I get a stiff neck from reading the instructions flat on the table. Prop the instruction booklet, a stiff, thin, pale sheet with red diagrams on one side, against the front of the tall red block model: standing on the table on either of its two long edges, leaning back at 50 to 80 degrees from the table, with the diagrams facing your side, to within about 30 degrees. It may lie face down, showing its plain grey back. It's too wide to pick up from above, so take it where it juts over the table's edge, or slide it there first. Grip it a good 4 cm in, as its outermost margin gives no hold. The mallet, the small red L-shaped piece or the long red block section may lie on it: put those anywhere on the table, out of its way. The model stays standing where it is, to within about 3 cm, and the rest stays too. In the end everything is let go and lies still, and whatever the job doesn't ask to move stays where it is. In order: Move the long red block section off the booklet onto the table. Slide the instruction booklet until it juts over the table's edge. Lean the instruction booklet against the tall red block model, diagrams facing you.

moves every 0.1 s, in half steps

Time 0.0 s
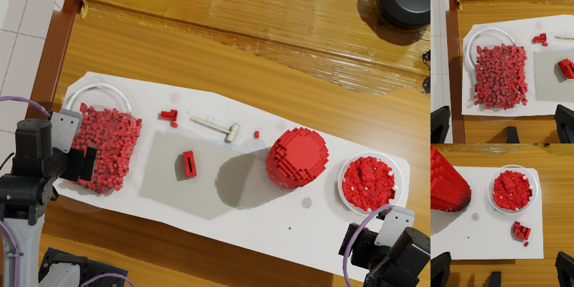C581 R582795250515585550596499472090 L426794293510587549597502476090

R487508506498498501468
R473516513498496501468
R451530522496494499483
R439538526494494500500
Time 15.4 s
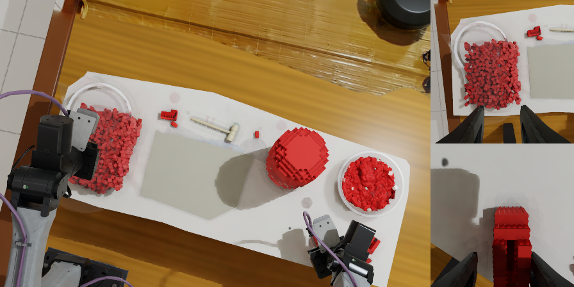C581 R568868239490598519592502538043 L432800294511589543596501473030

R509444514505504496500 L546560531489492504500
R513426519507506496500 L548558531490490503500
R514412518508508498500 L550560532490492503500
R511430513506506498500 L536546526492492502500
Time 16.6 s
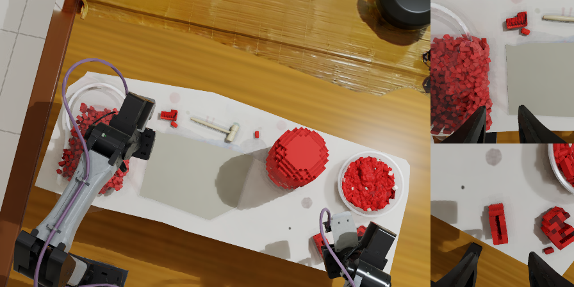C581 R571840242494596528597499524043 L456831303504598521597501475027

R515446520512518498500 L544540526492494502500
R514446518512520498500 L545534529494494502500
R517436520514522498500 L555544533492496502500
R517444520514518498500 L543540524492496502500
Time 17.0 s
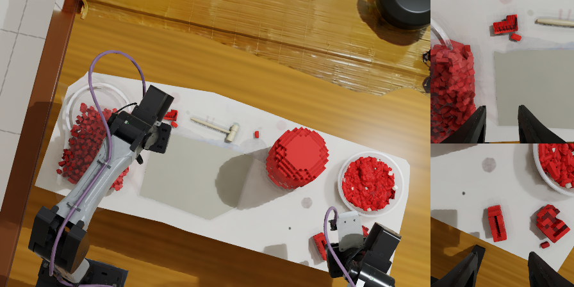C581 R572834243496595531599499517043 L463839306502599516597502476027

R517444520514518498500 L545544521490496503500
R516444518512520498500 L547544522490496503500
R517436520514520498500 L559552527489496504500
R517444520513518496500 L545544515489498504500
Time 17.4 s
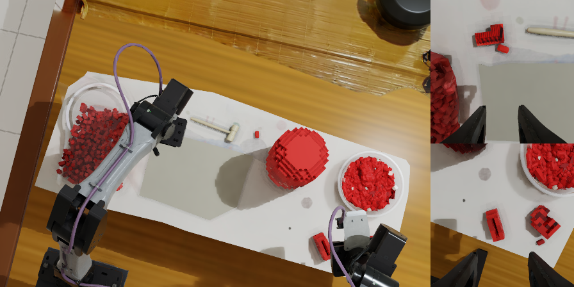C581 R573828244498594534599499510043 L471847310500599512597502477027

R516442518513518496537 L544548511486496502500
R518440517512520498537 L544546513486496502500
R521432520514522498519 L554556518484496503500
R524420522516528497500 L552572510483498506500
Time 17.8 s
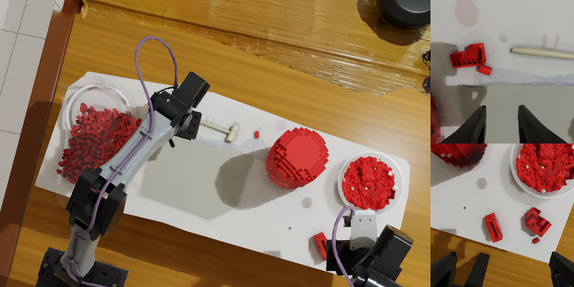C581 R575820245500592538600498503079 L479855315500600508597502477027

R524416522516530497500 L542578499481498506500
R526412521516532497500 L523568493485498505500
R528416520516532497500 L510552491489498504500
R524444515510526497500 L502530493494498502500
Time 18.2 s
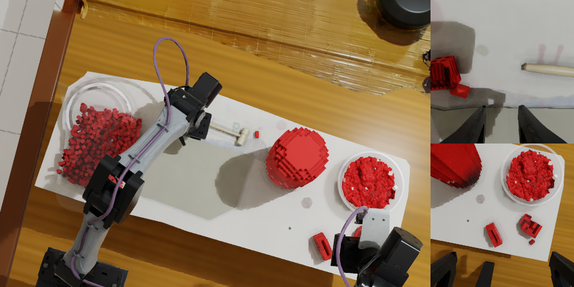C581 R576809247504589545600499493079 L483865315497600502597503477027

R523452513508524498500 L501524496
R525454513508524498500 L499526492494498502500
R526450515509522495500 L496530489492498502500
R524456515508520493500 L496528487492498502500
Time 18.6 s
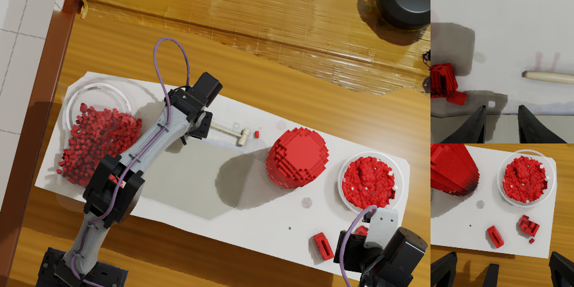C581 R578803248507588547599500484079 L484866316499600504597502478027

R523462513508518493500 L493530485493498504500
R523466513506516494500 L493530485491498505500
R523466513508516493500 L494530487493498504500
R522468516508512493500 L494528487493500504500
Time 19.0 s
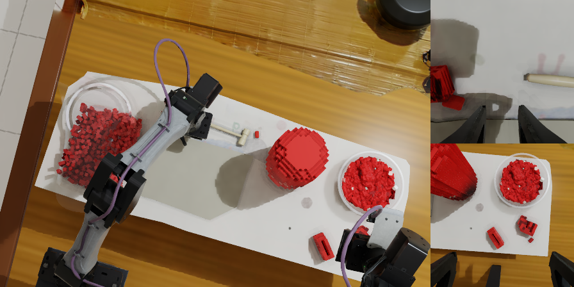C581 R578800248509588547598501479079 L483868316499600504598502478027

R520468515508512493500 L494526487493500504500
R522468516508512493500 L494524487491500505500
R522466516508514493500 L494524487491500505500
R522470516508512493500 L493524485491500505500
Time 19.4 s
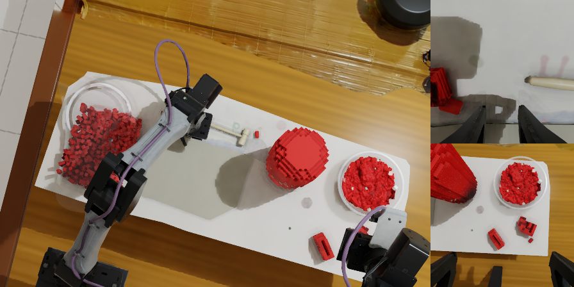C581 R579798248510587548597501477079 L483870316499600504598502478027

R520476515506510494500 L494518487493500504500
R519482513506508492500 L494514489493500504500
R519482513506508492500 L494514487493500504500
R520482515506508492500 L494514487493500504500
